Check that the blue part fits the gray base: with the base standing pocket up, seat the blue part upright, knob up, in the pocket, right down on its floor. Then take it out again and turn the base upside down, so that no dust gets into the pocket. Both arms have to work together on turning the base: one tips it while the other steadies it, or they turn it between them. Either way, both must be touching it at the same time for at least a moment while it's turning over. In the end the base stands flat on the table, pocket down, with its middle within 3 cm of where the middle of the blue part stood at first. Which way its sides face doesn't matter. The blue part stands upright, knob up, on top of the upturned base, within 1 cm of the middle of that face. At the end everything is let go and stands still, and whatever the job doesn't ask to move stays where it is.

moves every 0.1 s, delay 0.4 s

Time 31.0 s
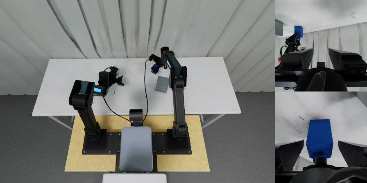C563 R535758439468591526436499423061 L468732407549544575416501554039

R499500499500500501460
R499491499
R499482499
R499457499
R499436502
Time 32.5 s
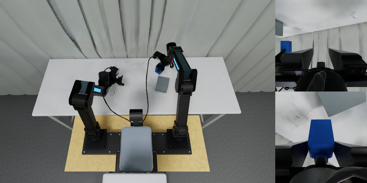C563 R541731419469592524435498424045 L468732407549544575416501554039

R503498493503499501490
R502496499
R500496502
R499496501
R499496501
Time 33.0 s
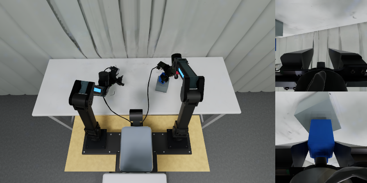C563 R546734401469592525435499424045 L468732407549544575416501554039

R499496501
R500497501
hold
hold
hold
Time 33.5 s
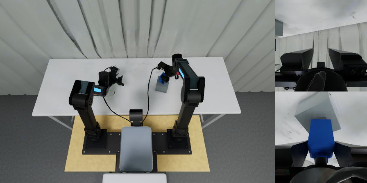C563 R546734401468591525436499423045 L468732407549544575416501554039

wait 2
R502505500
R504510501
R504512500
R502512500
R500509500
R500508500
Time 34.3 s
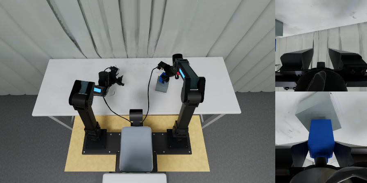C563 R547734401468591526436499423045 L468732407549544575416501554039

R500506499
R499506499
R499504499
R500503500
R500503499499500500531
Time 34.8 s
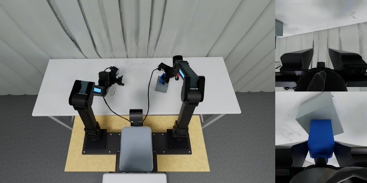C563 R547737402468591527436500423045 L468732407549544575416501554040

R500503499499500500531
R500503499499500500526
R500502499499500500507
hold
hold
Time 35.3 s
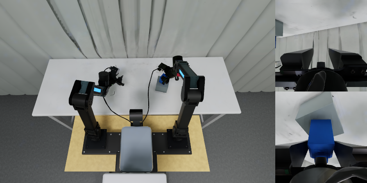C563 R547738402468591527436500423058 L468732407549544575416501554040

hold
R504497496500500500505
R507493493500500500505
R517482485500500500509
R523474478500500500507
R526471474
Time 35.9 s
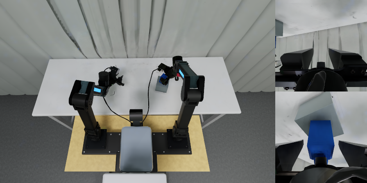C563 R547738401467591526436499423074 L468732407549544575416501554040

R525472473
R518480479
R512486485
R504492493
R501495497
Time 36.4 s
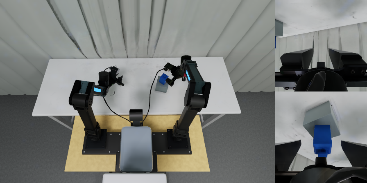C563 R557728394468591527435500424084 L468732407549544575416501554040

R500497500
R500498500
R500498500
hold
hold
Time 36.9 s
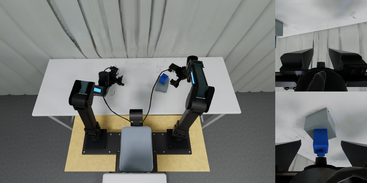C563 R562724390468591526436499423084 L468732407549544575416501554040

hold
hold
hold
hold
hold
hold
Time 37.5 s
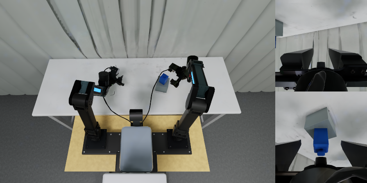C563 R562723390467591526436499423084 L468732407549544575416501554040

hold
hold
hold
hold
hold
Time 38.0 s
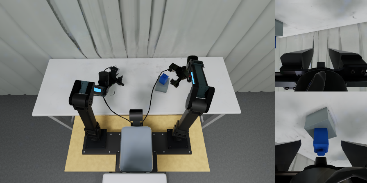C563 R562723390467591526436499423084 L468732407549544575416501554040

hold
hold
hold
hold
hold
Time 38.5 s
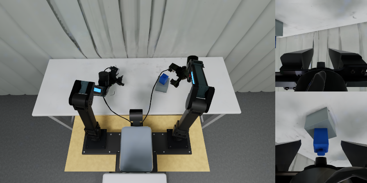C563 R562723390467591526436499423084 L468732407549544575416501554040

done
